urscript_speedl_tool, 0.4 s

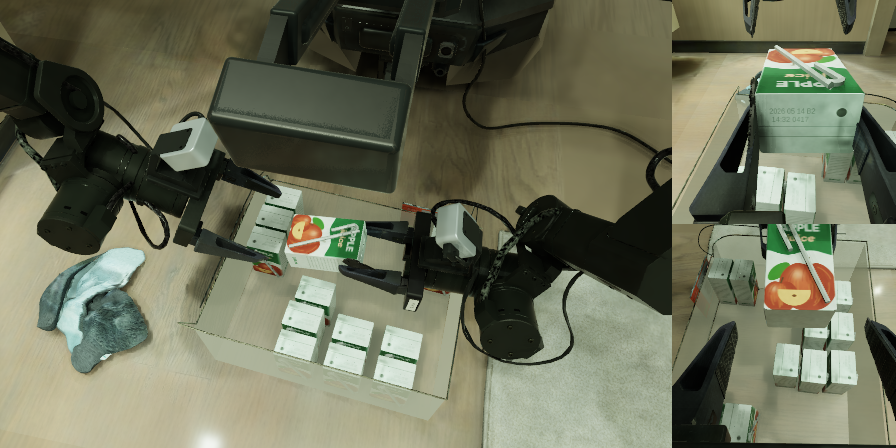R -84 494 301, 90 41 -17, -19 0 -98, 80. L 21 521 281, -98 -4 18, 18 -2 98, 50. Camera 768, 0 86 52, 100 0 0

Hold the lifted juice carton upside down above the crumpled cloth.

speedl(in_tool([-0.001, -0.001, 0.015, 0.00, 0.00, 0.00]), a=5) # right
rq_move(52) # right
speedl(in_tool([0.000, 0.000, 0.000, 0.00, 0.00, 0.00]), a=5) # left
rq_move(167) # left
